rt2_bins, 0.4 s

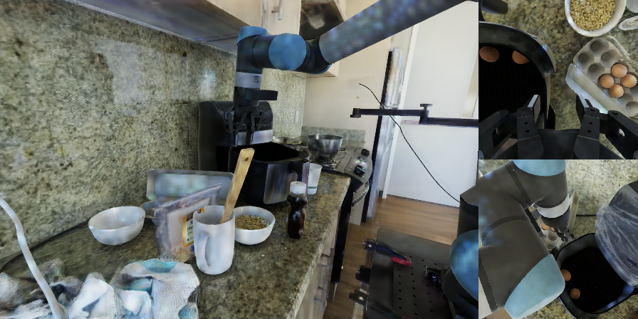R 582 -66 239, 13 -5 -99, 35 94 0, 46. Camera 212 534 357, 52 -82 -25, -84 -54 1

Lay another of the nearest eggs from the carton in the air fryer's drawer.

0 159 189 82 134 140 131 117
